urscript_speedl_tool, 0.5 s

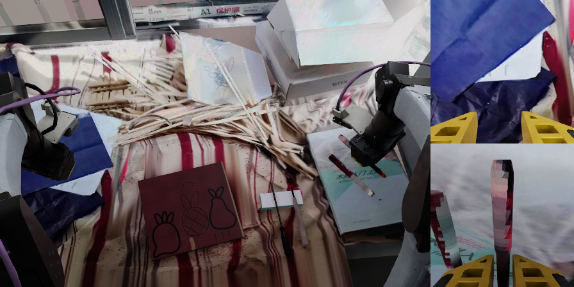R 330 813 412, 0 100 0, 77 0 63, 10. L -322 747 355, -1 99 14, 95 5 -30, 31. Camera 864, 0 88 48, 100 0 0

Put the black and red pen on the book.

speedl(in_tool([-0.002, -0.002, 0.011, 0.00, 0.00, 0.00]), a=5) # right
rq_move(255) # right
speedl(in_tool([0.000, 0.000, 0.000, 0.00, 0.00, 0.00]), a=5) # left
rq_move(171) # left
